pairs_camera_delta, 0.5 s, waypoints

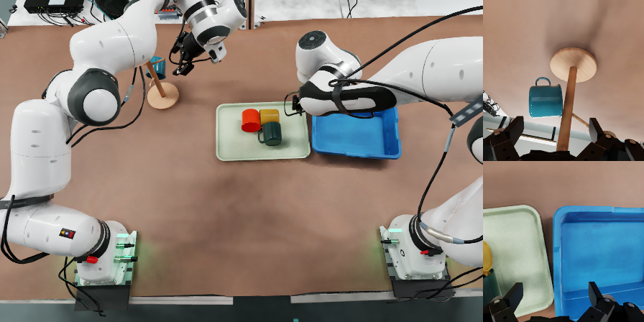R 264 -170 1037, 24 38 90, 96 1 -26, 89. L -254 -362 1067, -71 26 66, 13 96 -24, 89. Camera 1043, -2 -37 -93

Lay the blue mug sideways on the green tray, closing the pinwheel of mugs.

R: rotation rx=+0.0 ry=+0.0 rz=+0.1 | L: position x=-17 y=-22 z=+5 rotation rx=+1.5 ry=+0.3 rz=+0.7 grip=+1
